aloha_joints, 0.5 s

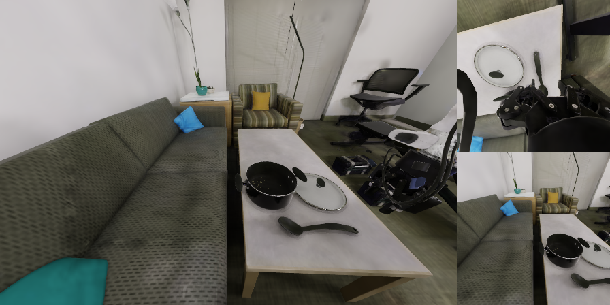R joints -27 52 17 -134 -1 185 -82, 437 -5 189, 4 21 -98, -91 41 5, 64. Camera 273 466 526, 83 -13 -54, -17 -99 -1
[-0.469, 0.916, 0.297, -2.346, -0.015, 3.228, -1.429, 0.72]

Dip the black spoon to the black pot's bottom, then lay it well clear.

[-0.581, 1.254, 0.347, -2.091, -0.208, 3.243, -1.639, 0.63]
